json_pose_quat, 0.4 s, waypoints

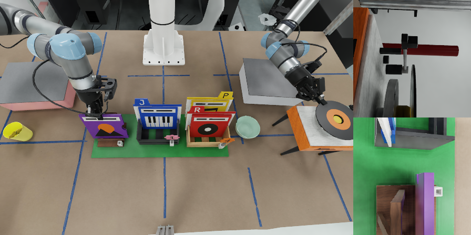R 547 -264 171, 28 -2 -96, 96 -2 28, 10. L 554 630 259, 93 36 1, -1 0 100, 4. Camera 853 14 801, -42 6 -91, 5 100 4
{"right": {"position": [0.547, -0.264, 0.171], "rotation": [0.106, 0.709, 0.691, 0.096], "gripper": 0.010}, "left": {"position": [0.554, 0.630, 0.259], "rotation": [0.403, 0.399, 0.580, 0.585], "gripper": 0.004}}

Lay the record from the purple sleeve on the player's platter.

{"right": {"position": [0.546, -0.264, 0.168], "rotation": [0.104, 0.709, 0.691, 0.094], "gripper": 0.000}, "left": {"position": [0.553, 0.628, 0.251], "gripper": 0.000}}
